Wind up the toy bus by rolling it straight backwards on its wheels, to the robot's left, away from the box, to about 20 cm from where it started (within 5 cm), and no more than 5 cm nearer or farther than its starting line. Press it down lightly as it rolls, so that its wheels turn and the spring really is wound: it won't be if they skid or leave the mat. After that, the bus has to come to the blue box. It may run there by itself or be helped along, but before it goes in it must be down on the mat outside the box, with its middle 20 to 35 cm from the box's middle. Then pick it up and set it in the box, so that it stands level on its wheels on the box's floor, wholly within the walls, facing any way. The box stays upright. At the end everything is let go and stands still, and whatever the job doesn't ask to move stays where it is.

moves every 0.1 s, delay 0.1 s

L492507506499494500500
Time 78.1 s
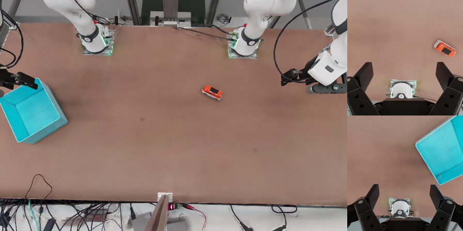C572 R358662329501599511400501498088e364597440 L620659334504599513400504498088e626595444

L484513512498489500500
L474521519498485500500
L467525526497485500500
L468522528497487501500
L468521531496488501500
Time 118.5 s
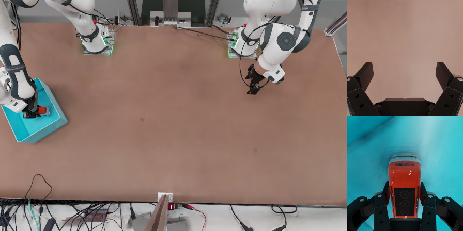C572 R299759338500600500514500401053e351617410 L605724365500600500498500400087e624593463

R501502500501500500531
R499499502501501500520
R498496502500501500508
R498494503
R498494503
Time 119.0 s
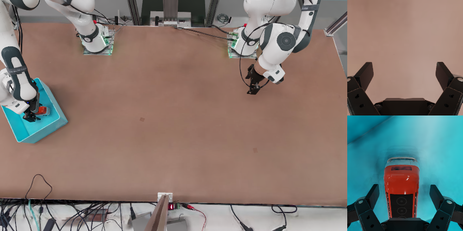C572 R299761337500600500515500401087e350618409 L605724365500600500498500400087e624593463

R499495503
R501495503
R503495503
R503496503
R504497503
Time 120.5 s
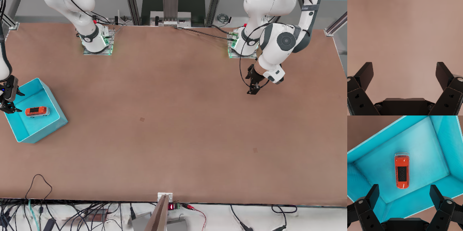C572 R304719337504600499514498401087e354602431 L605724365500600500498500400087e624593463

R512464501502499504500
R504483500502499504500
R497497499502500505500
R493504500503500505500
R493505500503500505500
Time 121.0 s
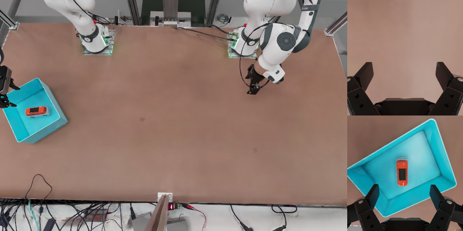C572 R308709338504600498514497401087e356598439 L605724365500600500498500400087e624593463

R493505499503500504500
R495504498502500503500
R496504497
R496502496
R496500496
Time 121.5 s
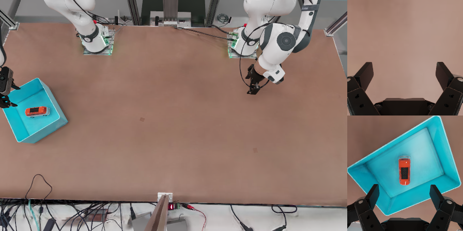C572 R307710339501600501514500401087e356599438 L605724365500600500498500400087e624593463

R496498495
R497498496
R499499498
hold
hold
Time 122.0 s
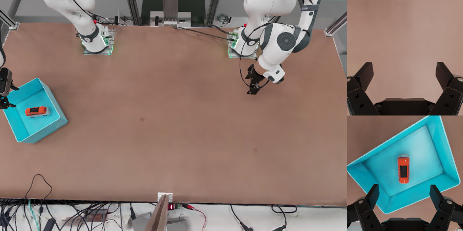C572 R306710337500600500514500401087e356599437 L605724365500600500498500400087e624593463

hold
hold
hold
hold
hold
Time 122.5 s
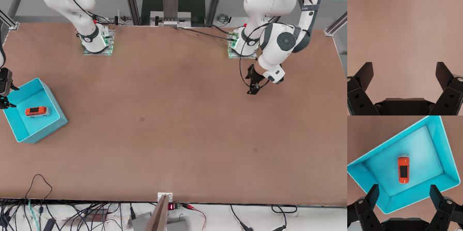C572 R306710337500600500514500401087e356599437 L605724365500600500498500400087e624593463

hold
hold
hold
hold
hold
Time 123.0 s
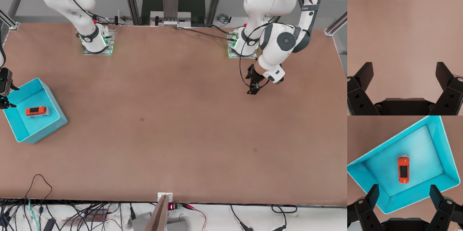C572 R306710337500600500514500401087e356599437 L605724365500600500498500400087e624593463

hold
hold
hold
hold
hold
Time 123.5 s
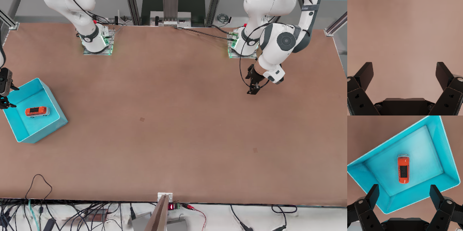C572 R306710337500600500514500401087e356599437 L605724365500600500498500400087e624593463

done
